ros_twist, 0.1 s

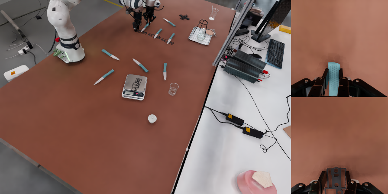R 198 80 11, -2 -2 -100, -2 100 -2, 41. L 253 216 26, -3 2 -100, 100 2 -3, 23. Camera 866 -1163 848, -21 55 -81, 88 46 8

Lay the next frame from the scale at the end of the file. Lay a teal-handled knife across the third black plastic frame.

right_twist: {linear: {x: 0.004, y: 0.001, z: 0.001}, angular: {x: 0.00, y: 0.00, z: 0.00}}
right_gripper: {position: 0.001}
left_twist: {linear: {x: 0.003, y: -0.017, z: -0.017}, angular: {x: 0.00, y: 0.00, z: 0.00}}
left_gripper: {position: 0.000}
